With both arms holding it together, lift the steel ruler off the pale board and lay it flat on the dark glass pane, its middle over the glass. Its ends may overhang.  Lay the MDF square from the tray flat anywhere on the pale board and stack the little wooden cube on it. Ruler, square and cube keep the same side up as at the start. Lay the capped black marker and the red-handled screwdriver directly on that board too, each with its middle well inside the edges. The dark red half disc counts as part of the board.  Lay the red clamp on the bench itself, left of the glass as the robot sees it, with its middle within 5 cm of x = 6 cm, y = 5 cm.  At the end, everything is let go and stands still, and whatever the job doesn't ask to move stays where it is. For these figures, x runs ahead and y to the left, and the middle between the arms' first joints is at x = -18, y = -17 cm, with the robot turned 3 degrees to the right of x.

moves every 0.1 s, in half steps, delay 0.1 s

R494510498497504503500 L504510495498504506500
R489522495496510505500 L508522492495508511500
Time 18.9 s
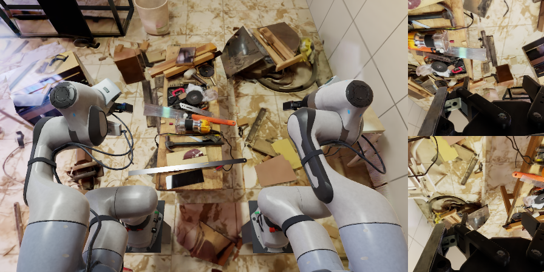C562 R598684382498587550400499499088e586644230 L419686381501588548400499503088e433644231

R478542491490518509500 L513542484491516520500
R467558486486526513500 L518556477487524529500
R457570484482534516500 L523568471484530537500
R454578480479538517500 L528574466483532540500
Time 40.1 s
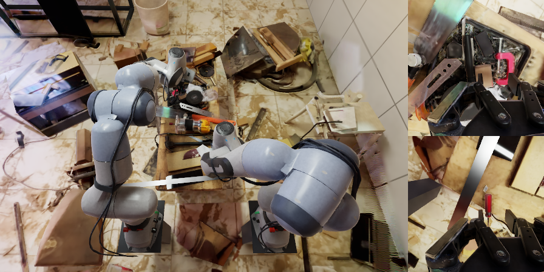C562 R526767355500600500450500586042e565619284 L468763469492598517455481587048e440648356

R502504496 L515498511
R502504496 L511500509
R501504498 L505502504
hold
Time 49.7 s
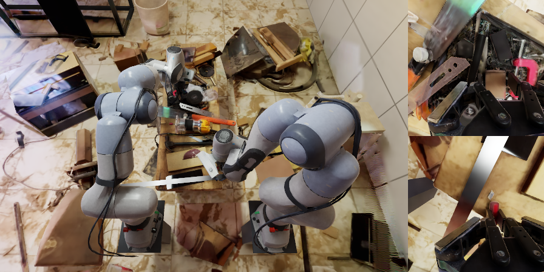C562 R526780354500600500447500585013e577621318 L470773467499600498447501585047e438659364

L503516512
L505514513
L505514513
L505514513
L503514512
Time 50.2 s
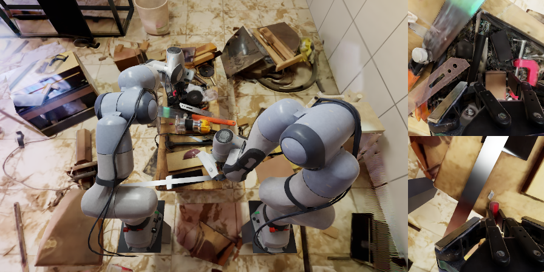C562 R526780354500600500447500585013e577621318 L470774467499600498447501585047e438659364

L504512511
L503506508
L503500508
L503496508
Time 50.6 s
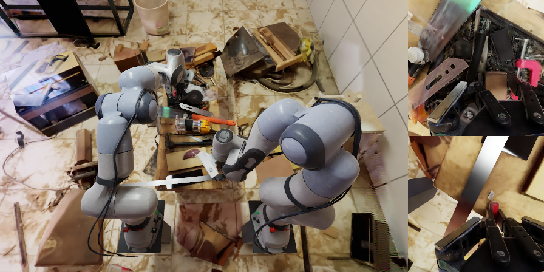C562 R526780354500600500447500585013e577621318 L470776467500600499447501585047e438660364

L501496507
L500498504
hold
hold
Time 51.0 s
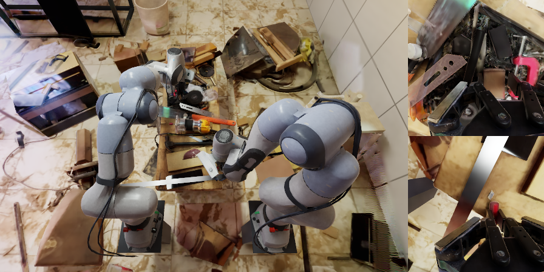C562 R526780354500600500447500585013e577621318 L471775468500600500446500584047e438660364

L497500497
L497500497
L497498497
L499498497
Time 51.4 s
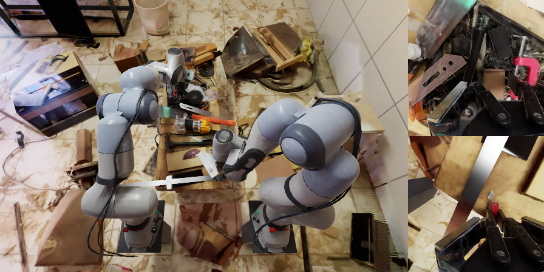C562 R526780354500600500447500585013e577621318 L471776468500600499446500584047e438661365

hold
hold
hold
R499494502 L498498499502500501460
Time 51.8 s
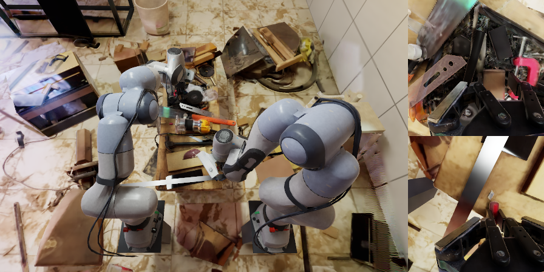C562 R526780354500600500447500585013e577621318 L470776468500600499446501584047e438661365

R497486503 L498498499502500501460
R497480503 L498498499502500501460
R503474508 L498498499502500501465
R511466516 L498498499502500501465
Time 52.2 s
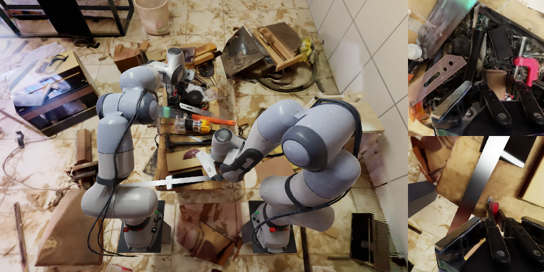C562 R523779353498600498448501585013e578620317 L470776468500600499446501584036e438661365

R518458519504498495490 L498498499502500501465
R509448519e585498495
R491436520e602502505
R446438514500504504490
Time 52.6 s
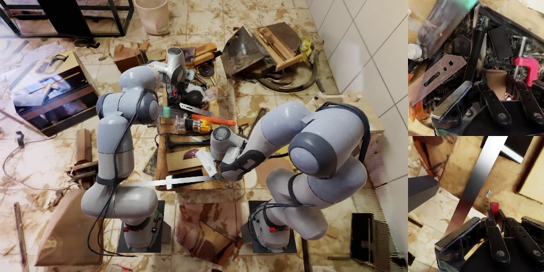C562 R525774355503600500446501584013e581619313 L471776468500600499446501584036e438661365

R414444509498506510490
R406460505499506508490
R407476499498506504490 L498500495
R411490499 L498500495
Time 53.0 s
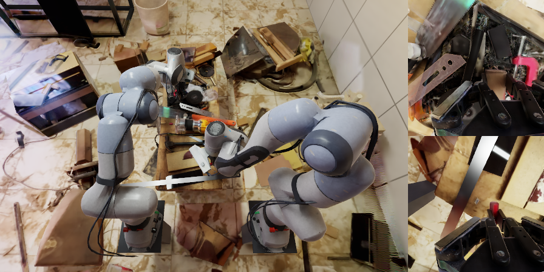C562 R516767355500600499448500585013e586619313 L471776469500600500446500584036e438660365

R418498508503504499490 L498500495
R423502521506502496490 L498498495
R417502532511502494490 L498498495
R411502540517502492490e314526355 L499498497
